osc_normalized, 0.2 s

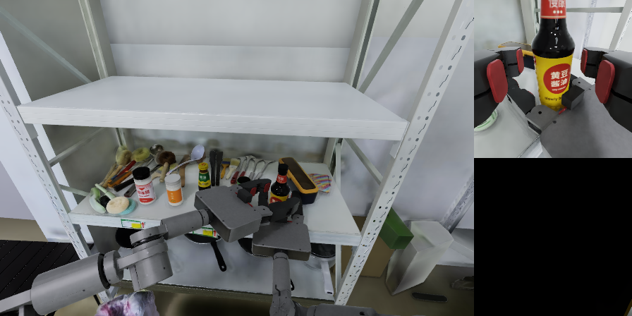R 858 -177 33, 99 -15 -2, -15 -99 -1, 106. L 738 -149 135, 60 -77 -22, -80 -60 -5, 106. Base. Camera 130 0 625, 87 0 -50, 0 -100 1

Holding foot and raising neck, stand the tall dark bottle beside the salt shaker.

[0.000, 0.000, 0.000, 0.000, 0.000, 0.000, -0.99, -0.021, -0.018, 0.000, 0.006, 0.011, -0.186, -0.99, 0.000, 0.000, 0.000]
